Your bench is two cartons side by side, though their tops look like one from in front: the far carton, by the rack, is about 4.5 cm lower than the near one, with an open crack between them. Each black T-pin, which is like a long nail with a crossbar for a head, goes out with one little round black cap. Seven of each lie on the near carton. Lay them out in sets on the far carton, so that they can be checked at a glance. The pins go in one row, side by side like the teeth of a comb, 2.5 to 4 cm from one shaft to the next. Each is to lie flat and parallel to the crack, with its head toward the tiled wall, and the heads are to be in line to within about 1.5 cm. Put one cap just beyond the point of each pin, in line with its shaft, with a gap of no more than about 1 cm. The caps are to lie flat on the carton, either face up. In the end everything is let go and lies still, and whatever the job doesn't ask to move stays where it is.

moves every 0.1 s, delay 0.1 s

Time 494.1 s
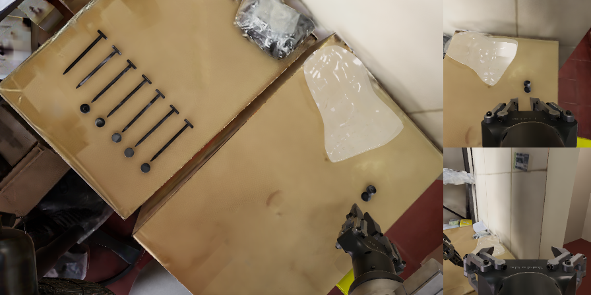C598 R621632206475525594597501526102e634642050 L576662217527589536580500440022e478546180

L505500498
L499498502
L499499502
L499499502
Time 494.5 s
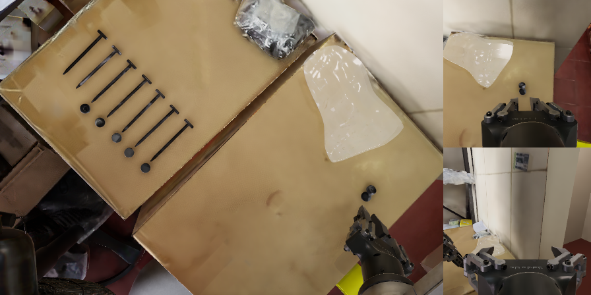C598 R621632206475525594597501526102e634642050 L578662216528589536580499440022e477551182

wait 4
L505504507
L510509514
L511513514e504530510
L508513511e499536511
L506512506
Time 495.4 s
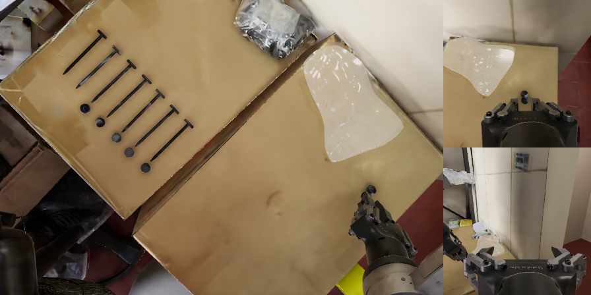C598 R621632206475525594597501526102e634642050 L581665221527589537580500440022e479557184

L505508504
L503507502e499519504
L503507500e497521504
L502505500
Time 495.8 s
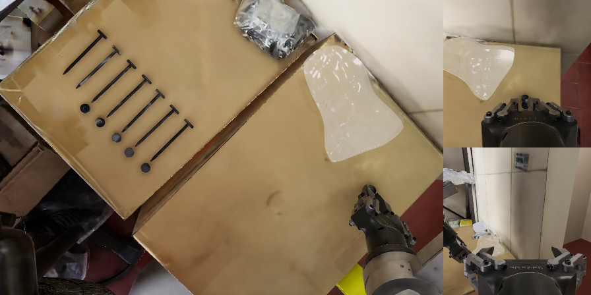C598 R621632206475525594597501526102e634642050 L582669223528589537580500440022e478564186

L502502501
L501502501
L501503499e499512502
L501502499e498512502
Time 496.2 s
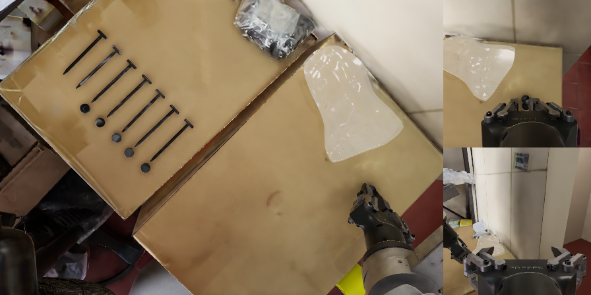C598 R621632206475525594597501526102e634642050 L583669224528589537580500440022e478567187

L501502498
L501501500500500500478
L500501500500500500478
L500501499500500500486
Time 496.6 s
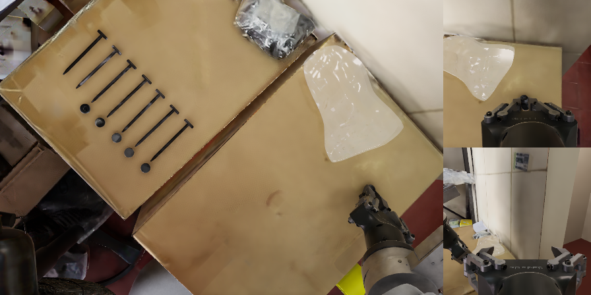C598 R621632206475525594597501526102e634642050 L583670224528589536580500440014e477570187

L501501499500500500487
L501501499500500500487
L500497499
L500493499
L501484499
L500477501
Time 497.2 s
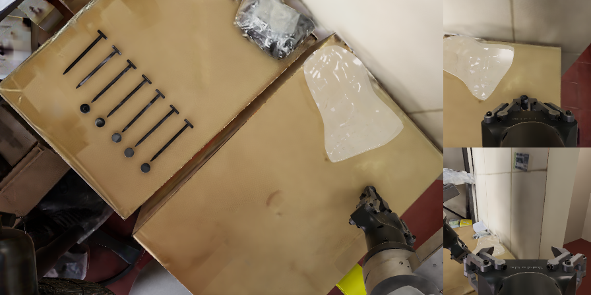C598 R621632206475525594597501526102e634642050 L583668223527589536580500440014e477569187

L500476502
L500478501e495496499
L500487500e497501500
L500495500
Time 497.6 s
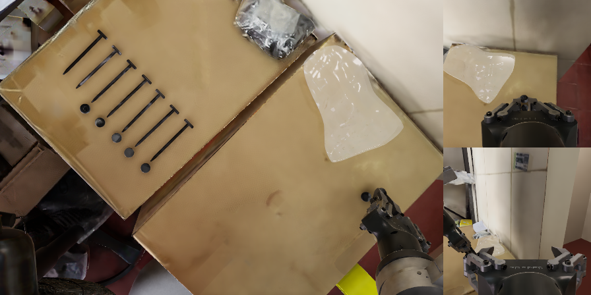C598 R621632206475525594597501526102e634642050 L583660224527589537580500440014e475566186

hold
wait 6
L488500504
L476501508
L458502514501501499490
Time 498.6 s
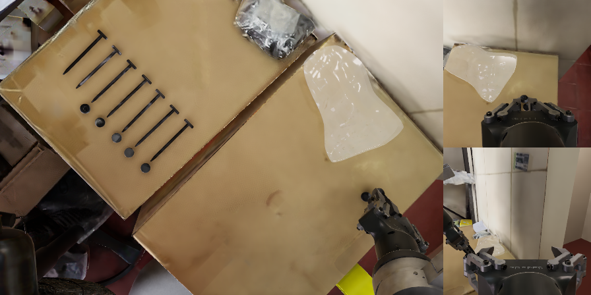C598 R621632206475525594597501526102e634642050 L580660224528589536580499440014e471566186

L448502516502502499490
L439504518503502499490
L440504516503503498490e448485479
L438504516503503498490e451481475
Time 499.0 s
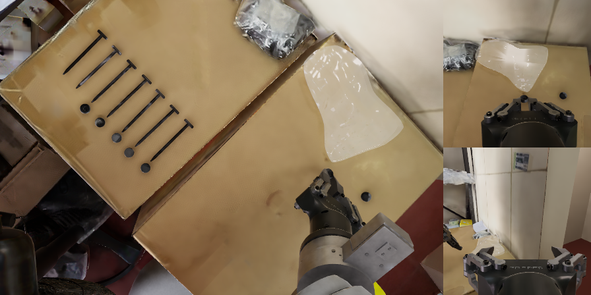C598 R621632206475525594597501526102e634642050 L558661232531587539579500438014e452566181

L437502519503502498490
L437504518502502498490
L437504518503502498490e460492470
L438503519503502497490e466488470
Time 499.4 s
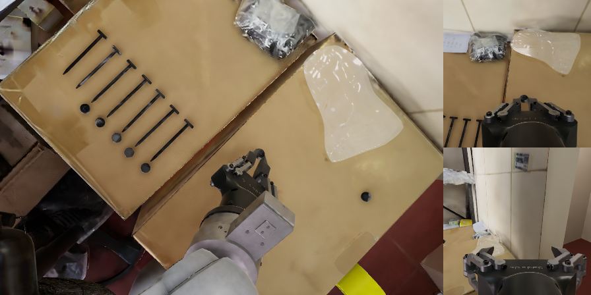C598 R621632206475525594597501526102e634642050 L533662240535584541576500435014e432563170

L437502520503502498490
L435503522503502498490
L436502522503502497490
L434503522503501497490e481497477
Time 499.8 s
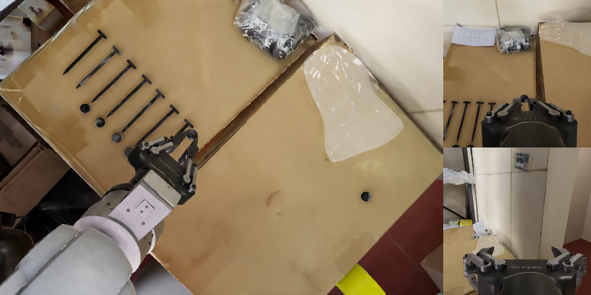C598 R621632206475525594597501526102e634642050 L509663247541581543573500431014e419562158

L434502523503501498490e486495481
L434504524503501498490
L433506524503501498490
L438518521502501498490
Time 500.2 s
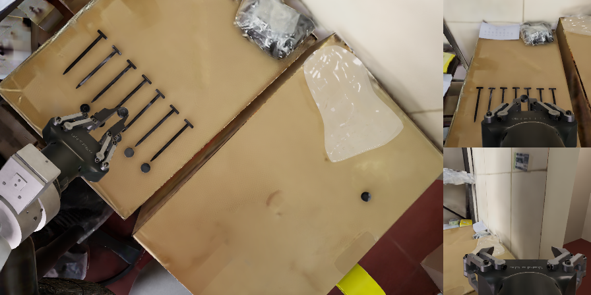C598 R621632206475525594597501526102e634642050 L484664255546577544570499429014e413563151

L443528520502500499490
L461533512
L478531507
L495522502
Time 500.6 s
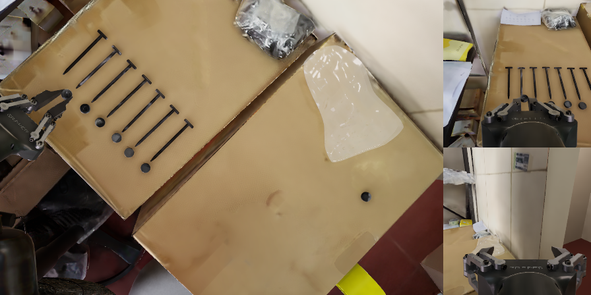C598 R621632206475525594597501526102e634642050 L466675261547575546570500429014e412568151

L498515501
L500508502
L501506501
L501502501
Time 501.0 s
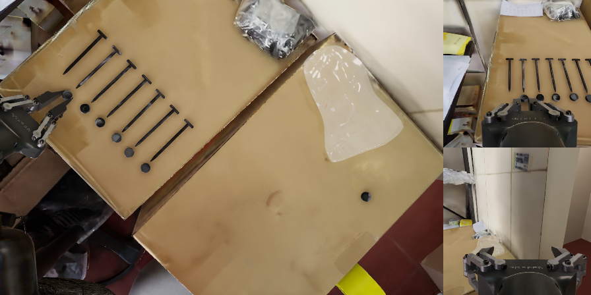C598 R621632206475525594597501526102e634642050 L465681261547576546570500429014e413571154

hold
L501499502
L501499502
hold
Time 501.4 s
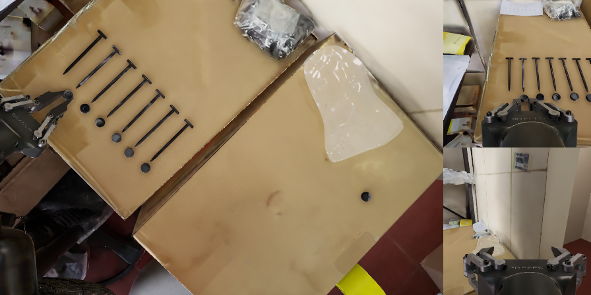C598 R621632206475525594597501526102e634642050 L465681261547576546570500428014e413571154

hold
hold
L500500500500500500514
L500500500500500500509
L500500500500500500507
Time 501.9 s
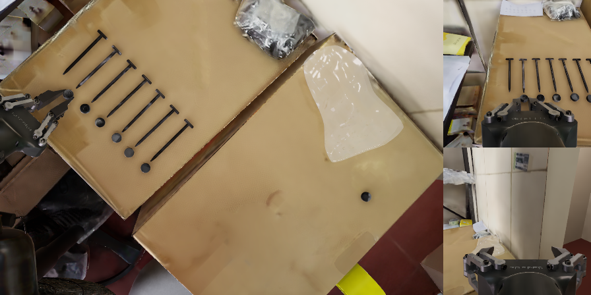C598 R621632206475525594597501526102e634642050 L465681261547576546570500428018e413571154

hold
hold
hold
L500488500
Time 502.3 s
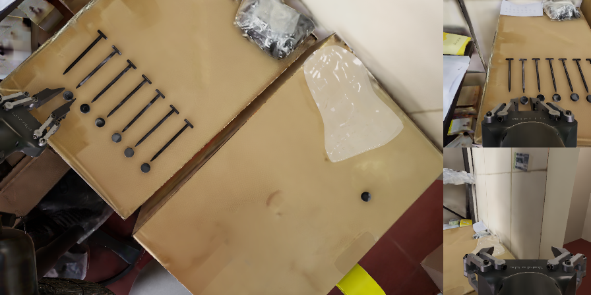C598 R621632206475525594597501526102e634642050 L465681261547576546570500428022e413570154

L501476500
L514463494
L525459487499499501500
L544468480498499501500
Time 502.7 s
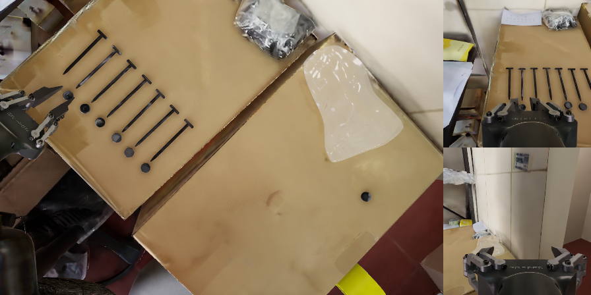C598 R621632206475525594597501526102e634642050 L467671261546576546571500429022e412567151

L557479476498499501500
L562493470496500502500
L564496470497500502500
L563498471497499503500
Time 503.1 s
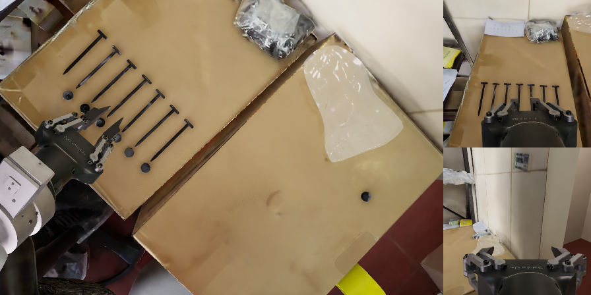C598 R621632206475525594597501526102e634642050 L488663253542579545574500432022e413561150

L562500469497499503500
L563500470497500502500e528482524
L560501470496500502500e534479526
L558499472497499503500
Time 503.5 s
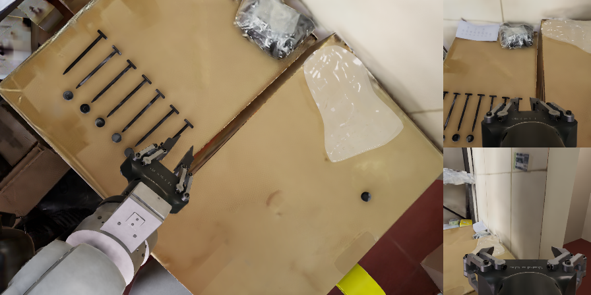C598 R621632206475525594597501526102e634642050 L512663242538582543576499435022e422557159

L558499473497499503500
L560500472497500503500
L558500473497499503500
L558499473497499502500e551488523
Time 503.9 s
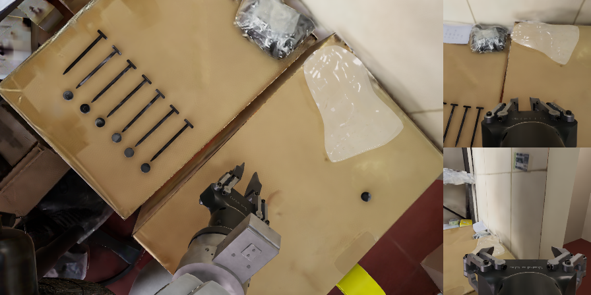C598 R621632206475525594597501526102e634642050 L535662232533585540578500437022e438552170

L558499474498499502500e554489520
L556498477498498503500
L557498477498498502500
L550499481499499501500
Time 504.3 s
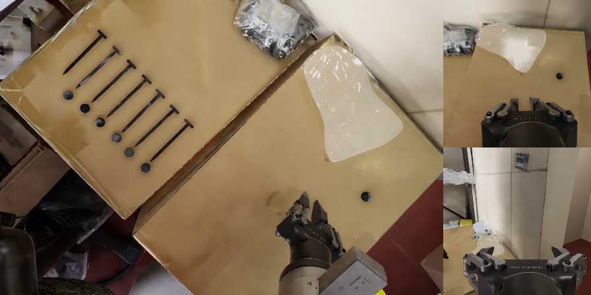C598 R621632206475525594597501526102e634642050 L559662221529588538580500440022e459549178

L543499483499499501500e530521514
L530499489e515527513
L524500490
L511499497
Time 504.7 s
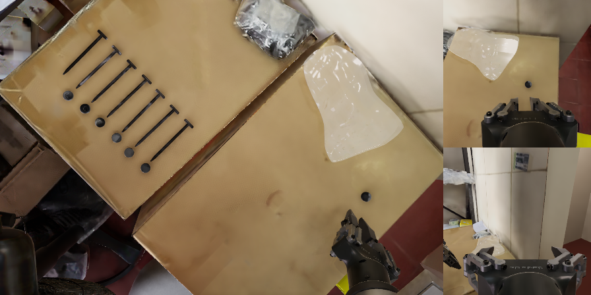C598 R621632206475525594597501526102e634642050 L574662214527589537581500441022e471555183

L504499499e500506502
Le496506502
hold
hold
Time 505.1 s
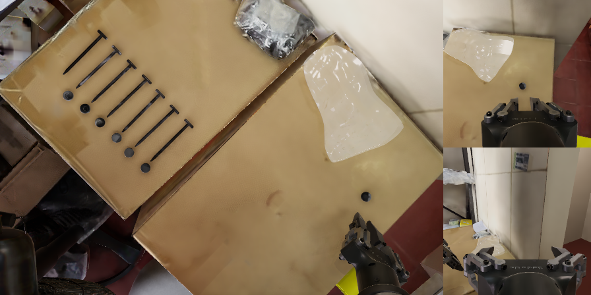C598 R621632206475525594597501526102e634642050 L576662213527589537581500441022e473557184

L498500501
hold
hold
hold
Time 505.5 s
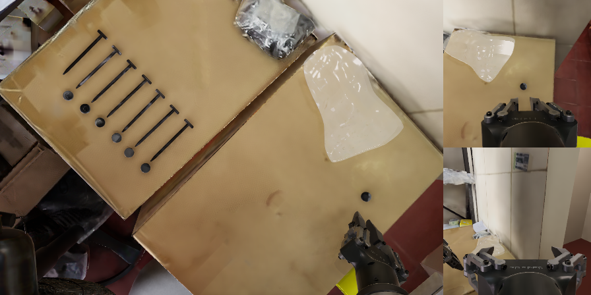C598 R621632206475525594597501526102e634642050 L576662214527589537581500441022e473557184

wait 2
L505505507
L510510513
L512513514e507526507
L509513512e503529507
L507512507
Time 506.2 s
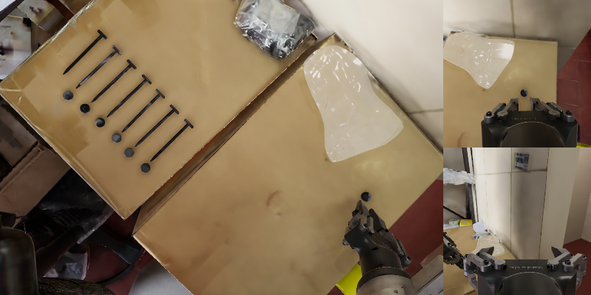C598 R621632206475525594597501526102e634642050 L579666218527589537580501440022e475562185

L504508507
L504506503
L503506502e500513502
L503504501e499514502
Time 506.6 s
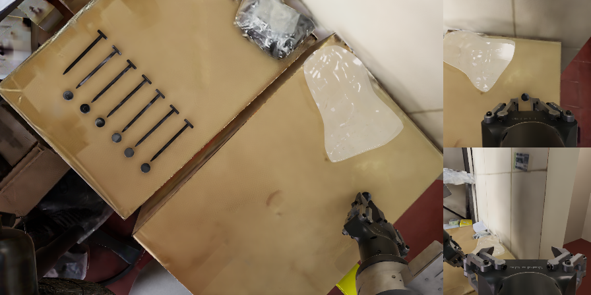C598 R621632206475525594597501526102e634642050 L580669220527589537581500441022e475567186

L502503501
L501502501
L500502501
L500503501
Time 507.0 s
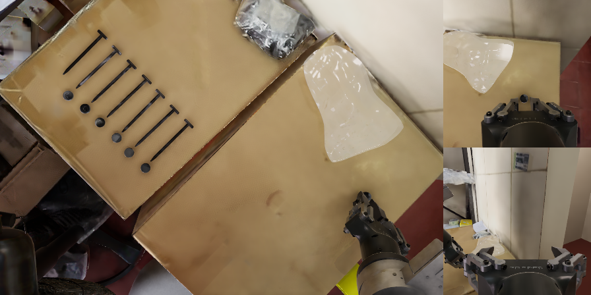C598 R621632206475525594597501526102e634642050 L581670220527589537580500441022e475570187

L500503500
L500503500499500500478
L500503499499500500478
L499502500500500500486
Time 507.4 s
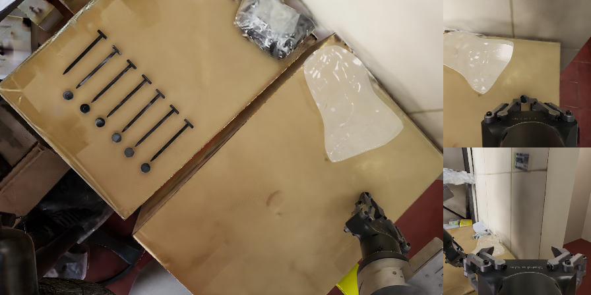C598 R621632206475525594597501526102e634642050 L581670221528589537580500441014e475571187

L499502500500500500487
L499502499500500500487
L499499499
L499495499
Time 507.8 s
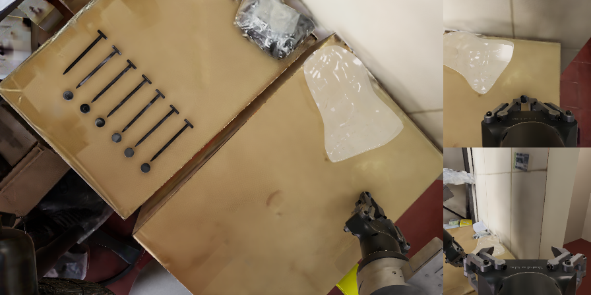C598 R621632206475525594597501526102e634642050 L581670221528589537580500441014e475570187

L500486500
L501477501
L502472502
L502475501e495495499
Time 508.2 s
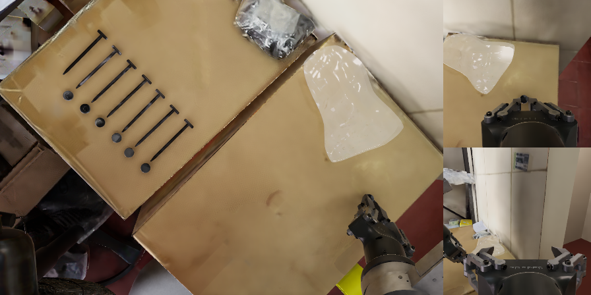C598 R621632206475525594597501526102e634642050 L581665220527589536581500441014e474568187

L502484501e497500500
L502493500
L501498499
L501498499
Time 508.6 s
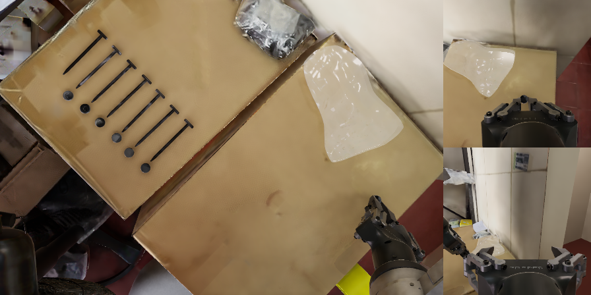C598 R621632206475525594597501526102e634642050 L581661220527589537580500441014e472567186

L501498500
L501498500
L501498500
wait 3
L488500505
L475500510
L457502517500501501490
L447503520500502502490
L439504523501502502490
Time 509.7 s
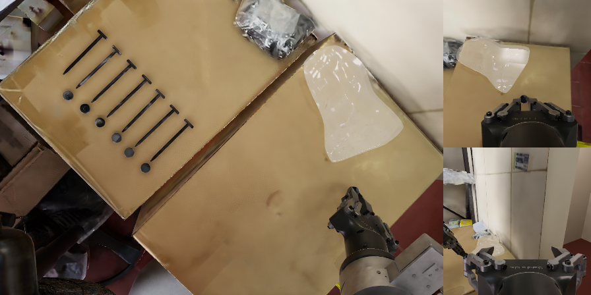C598 R621632206475525594597501526102e634642050 L569660226527589537580500440014e462566184

L438504522501503501490e457480481
L437505521500503501490e461475478
L435503524501502502490
L436504523501502502490
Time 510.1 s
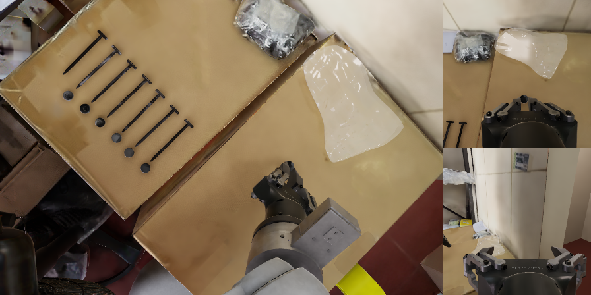C598 R621632206475525594597501526102e634642050 L544661235528589537577502437014e445561177

L437504522501502502490e470487478
L437503524501502502490e477482479
L435502526501502502490
L433504526501501502490
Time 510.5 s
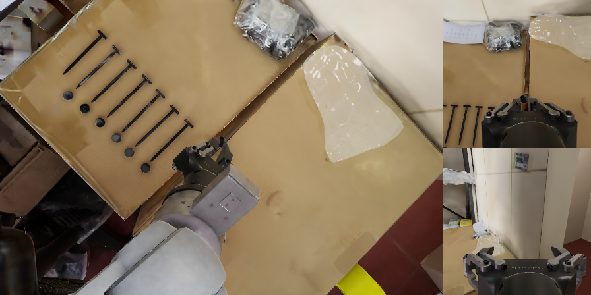C598 R621632206475525594597501526102e634642050 L519663244527589537574505433014e432557168

L434504526501501501490e485490484
L435503525501502501490e492486487
L432502527501502502490
L432504527501501502490
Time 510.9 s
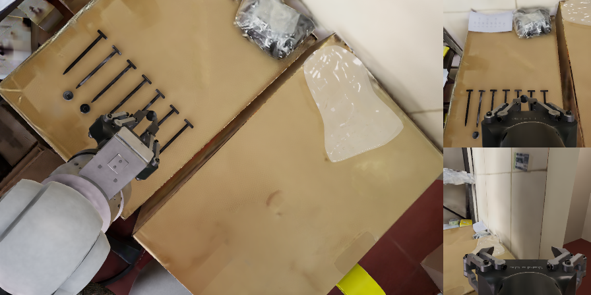C598 R621632206475525594597501526102e634642050 L494664254528589537571507430014e426555162

L432505528501500502490
L437514526501500502490e504500503
L440523523501500501490e507506509
L458530514
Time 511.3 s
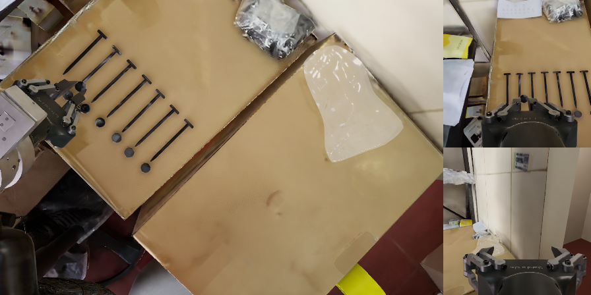C598 R621632206475525594597501526102e634642050 L470668264528588538569509429014e424556161

L474531509
L492524503
L497517501
L500509501
